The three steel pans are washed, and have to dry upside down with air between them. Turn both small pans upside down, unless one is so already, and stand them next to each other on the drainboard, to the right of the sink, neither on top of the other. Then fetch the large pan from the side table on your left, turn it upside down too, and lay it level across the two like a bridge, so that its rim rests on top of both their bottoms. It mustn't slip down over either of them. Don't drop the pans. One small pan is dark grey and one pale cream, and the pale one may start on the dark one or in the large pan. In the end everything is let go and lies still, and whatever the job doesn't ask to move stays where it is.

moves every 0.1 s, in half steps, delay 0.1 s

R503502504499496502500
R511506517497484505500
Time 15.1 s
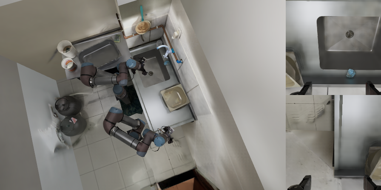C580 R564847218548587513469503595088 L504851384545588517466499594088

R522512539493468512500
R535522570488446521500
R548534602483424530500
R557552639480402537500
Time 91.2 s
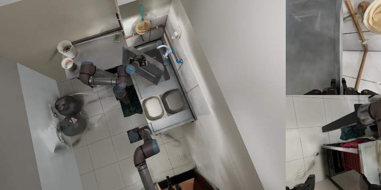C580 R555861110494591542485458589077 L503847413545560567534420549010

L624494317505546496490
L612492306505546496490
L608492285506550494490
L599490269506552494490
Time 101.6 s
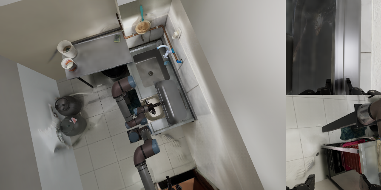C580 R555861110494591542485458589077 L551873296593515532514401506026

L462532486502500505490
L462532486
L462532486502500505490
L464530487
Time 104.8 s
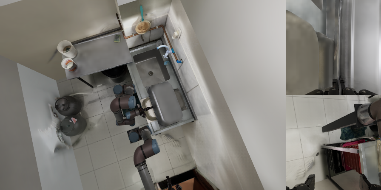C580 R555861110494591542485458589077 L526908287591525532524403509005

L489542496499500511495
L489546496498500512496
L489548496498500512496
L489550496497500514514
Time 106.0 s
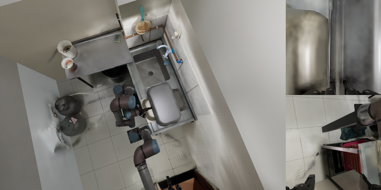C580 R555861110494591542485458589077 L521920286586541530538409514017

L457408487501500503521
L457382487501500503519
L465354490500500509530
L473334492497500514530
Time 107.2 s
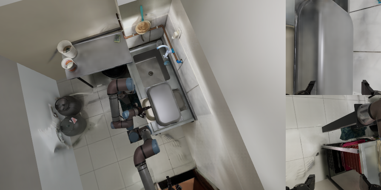C580 R555861110494591542485458589077 L515877283577558527555419520076

L501490503
L501494503
hold
hold
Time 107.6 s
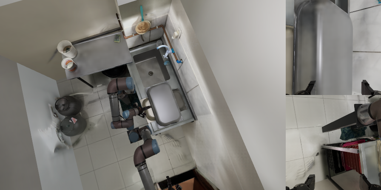C580 R555861110494591542485458589077 L515875283576559526556420520076

hold
hold
hold
hold
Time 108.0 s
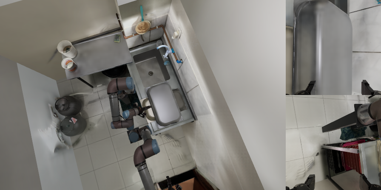C580 R555861110494591542485458589077 L515875283576559527556420520076

hold
hold
hold
hold
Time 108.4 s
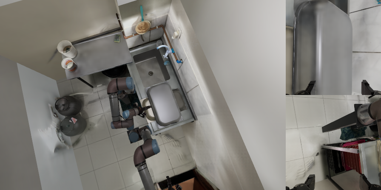C580 R555861110494591542485458589077 L515875284576559527556420520076

hold
hold
hold
hold
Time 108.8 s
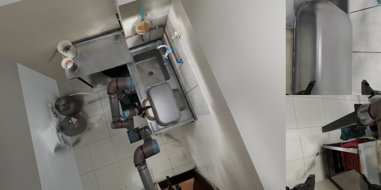C580 R555861110494591542485458589077 L515875284576559527556419520076

hold
hold
hold
hold
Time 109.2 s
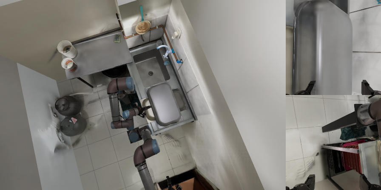C580 R555861110494591542485458589077 L515875283576559527556419520076

done
